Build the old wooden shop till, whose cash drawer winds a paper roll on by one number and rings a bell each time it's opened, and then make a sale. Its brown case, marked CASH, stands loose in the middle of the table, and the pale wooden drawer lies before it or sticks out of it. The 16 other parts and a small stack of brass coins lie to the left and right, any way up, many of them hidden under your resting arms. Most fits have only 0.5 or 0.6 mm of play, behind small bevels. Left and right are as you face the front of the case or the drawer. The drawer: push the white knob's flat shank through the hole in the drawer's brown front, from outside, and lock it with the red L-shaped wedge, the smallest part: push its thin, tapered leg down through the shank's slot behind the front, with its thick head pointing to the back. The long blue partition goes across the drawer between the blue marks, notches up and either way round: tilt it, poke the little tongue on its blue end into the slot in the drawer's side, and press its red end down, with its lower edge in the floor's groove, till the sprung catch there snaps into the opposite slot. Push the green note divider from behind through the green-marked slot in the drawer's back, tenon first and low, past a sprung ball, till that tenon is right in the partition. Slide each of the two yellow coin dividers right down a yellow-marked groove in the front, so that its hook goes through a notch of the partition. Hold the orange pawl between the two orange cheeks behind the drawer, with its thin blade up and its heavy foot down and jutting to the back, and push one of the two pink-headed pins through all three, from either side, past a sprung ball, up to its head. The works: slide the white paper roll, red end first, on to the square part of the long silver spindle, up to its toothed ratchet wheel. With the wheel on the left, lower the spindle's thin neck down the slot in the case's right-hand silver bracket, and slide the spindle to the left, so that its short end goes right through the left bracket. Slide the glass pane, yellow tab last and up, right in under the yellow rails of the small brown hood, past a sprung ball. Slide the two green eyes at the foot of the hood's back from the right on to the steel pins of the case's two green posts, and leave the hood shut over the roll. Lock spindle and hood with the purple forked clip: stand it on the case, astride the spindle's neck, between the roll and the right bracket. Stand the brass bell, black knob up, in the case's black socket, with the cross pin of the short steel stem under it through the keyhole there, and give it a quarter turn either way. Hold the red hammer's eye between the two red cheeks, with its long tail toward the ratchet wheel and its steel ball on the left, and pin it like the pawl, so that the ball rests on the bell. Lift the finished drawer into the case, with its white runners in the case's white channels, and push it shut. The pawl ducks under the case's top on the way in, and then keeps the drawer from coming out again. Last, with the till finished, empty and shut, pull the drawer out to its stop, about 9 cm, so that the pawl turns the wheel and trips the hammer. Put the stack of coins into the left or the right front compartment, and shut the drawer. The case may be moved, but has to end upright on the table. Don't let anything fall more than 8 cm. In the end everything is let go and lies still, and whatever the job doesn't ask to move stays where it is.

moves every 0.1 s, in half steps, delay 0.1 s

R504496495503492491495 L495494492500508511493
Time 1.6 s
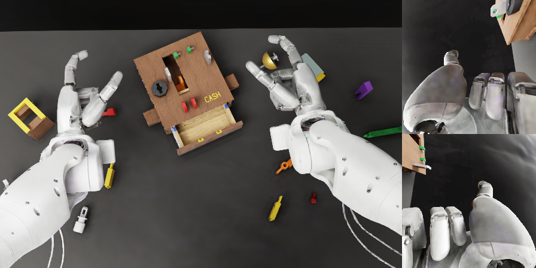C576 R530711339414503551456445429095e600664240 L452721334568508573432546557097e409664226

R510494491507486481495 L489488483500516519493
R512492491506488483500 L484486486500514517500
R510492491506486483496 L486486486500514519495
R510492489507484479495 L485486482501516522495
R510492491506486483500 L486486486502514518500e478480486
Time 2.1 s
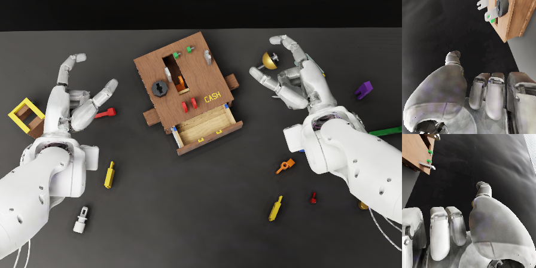C576 R532710336410514541457456421087e603660240 L449718330574520564434535566086e404658225

R509492493506486483496 L486488484500514519495
R510492491507484481500 L486488480499516521495
R510492491506488483500 L486486486500514519500
R510492491506488483495 L486486486500514519495
R510492489507484481495 L485484482501516522495
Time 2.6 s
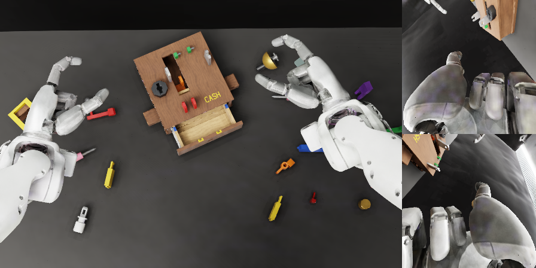C576 R534707333409529529462469413078e607653240 L445714325578536552439522576077e398650221

R510492491506486483500 L486486486500514517500
R509492493506486483496 L488486487500514517495
R510492491507484479495 L487486483501516522495
R510492491506488483500 L486488484500514519500
R510492491506486483496 L486488484500514519495
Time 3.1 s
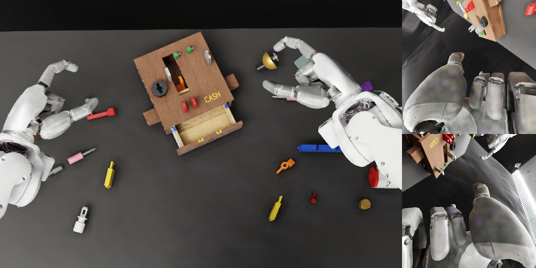C576 R537705331411542520470480407071e610648239 L442711321577549541447512584069e394643219

R510492489507484479500 L487486483501516522495
R509492493506488483500 L488486487500514517500
R509492493506486483495 L488486487500514517495
R510492489507484479495 L485486482501516522495
R510492491506488483500 L486486484500514519500
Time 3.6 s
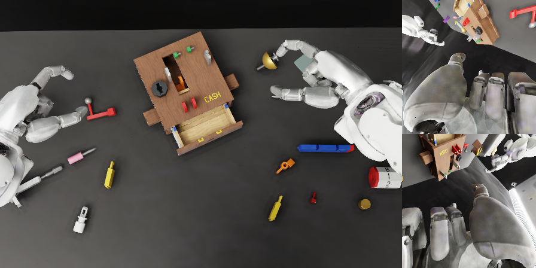C576 R539703328418556511481490402062e612644239 L439708317572563530458503591059e391637216

R510492491506486483496 L488486485500514519496
R510492489507484481495 L487486483501516522495
R509492493506486483500 L486486484500514517500
R508492490506486483496 L488486485500514519495
R509490488507484481500 L487486483501516522495
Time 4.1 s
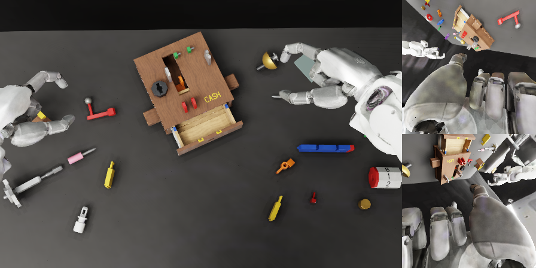C576 R542702325427569504493498400054e614639238 L435704312562576521472497596051e389631213

R509492493506486483500 L488488485500514517500
R509492493506486483496 L488488485500514517496
R509492488507486481495 L489486483501514520495
R508492490506488483500 L488486485500514519500
R506496496503494491500 L492492493498508510500
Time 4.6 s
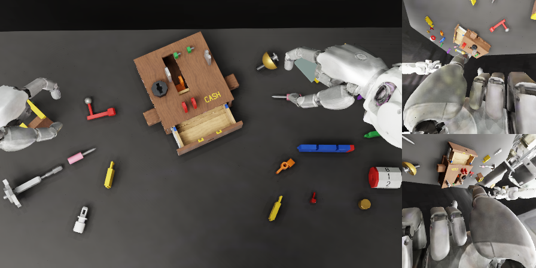C576 R544699322441581499508505400046e615635237 L432700308548587512488493599042e387627209

R506496496503492492496 L494494494501508509496
R506496494504490489500 L492494487500510513495
R506494494505490487500 L493490489500510513500
R506496494504490489500 L493492491500510513500
R504496495503494492500 L495494492501508509500
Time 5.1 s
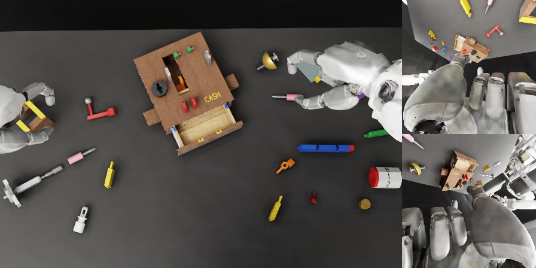C576 R546698321449586498516507401041e615633237 L430699306541591509496492600036e387625208

R504498495503494492495 L495494492501506509495
R504498495503494491495 L495494492499506508495
R504496495503494492500 L496494494499506508500
R503496497503494492500 L496496494499506508500
R503498497503494492500 L496496494500506506500
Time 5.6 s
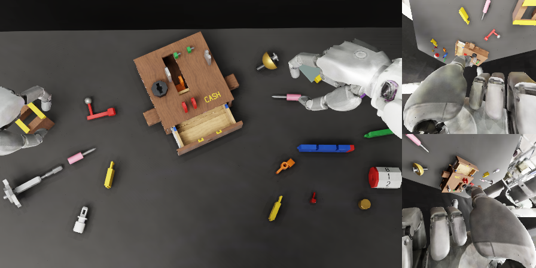C576 R546697320455589498522508403036e616631236 L429697304533594506502492600030e386623206

R503498497502496494500 L496496492500506506500
R501498496502496494500 L496496494500504506500
R503498497502494494500 L498496495501504504500
L498498495
R501498496502496494495 L499498497
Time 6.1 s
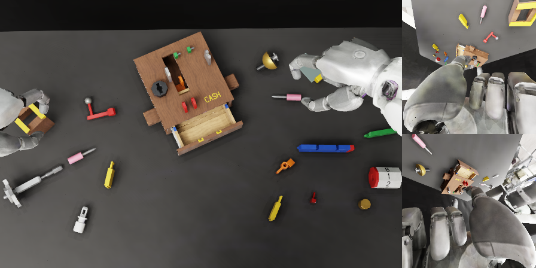C576 R547697319460592497526509404036e616630236 L428696302529596505507492599030e386622205

R504498495503494492495
R506496496503494492500
R504496495503494492500
R504496495503494492500
R504498495502492490500
